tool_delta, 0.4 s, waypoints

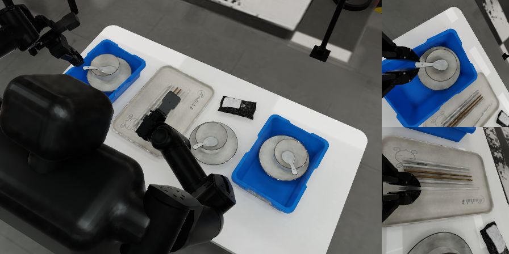R -108 1236 747, 3 86 50, 81 27 -52, 6. L -418 1145 982, 39 91 16, 37 0 -93, 13. Camera 1285, 0 86 52, 100 0 0

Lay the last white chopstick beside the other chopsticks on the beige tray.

R496496509500500502494 L504499519500501501517
